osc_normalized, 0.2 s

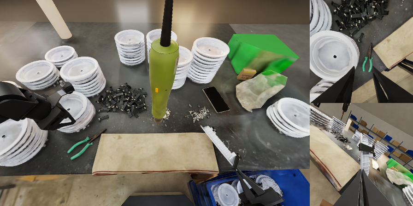R 338 -245 102, 90 43 -1, 37 -77 52, 3. L 511 334 159, 18 -15 -97, -64 -77 0, 41. Camera 329 35 539, 54 -2 -84, -2 -100 1

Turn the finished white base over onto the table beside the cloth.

[0.000, -0.118, 0.034, 0.203, 0.083, -0.064, 1.00, 0.048, 0.037, -0.013, 0.006, 0.001, 0.007, 0.17]
